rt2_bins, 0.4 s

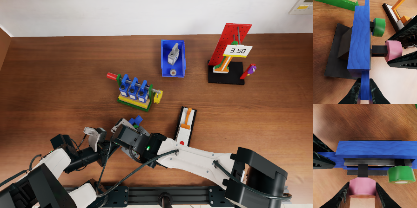R 200 138 68, 31 38 -87, 78 -63 1, 27. L 185 199 49, 44 -75 -50, -56 -66 50, 8. Camera 56 36 790, 37 1 -93, -1 -100 -1

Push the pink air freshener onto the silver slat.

0 134 135 122 128 128 128 217 128 128 128 128 128 128 255
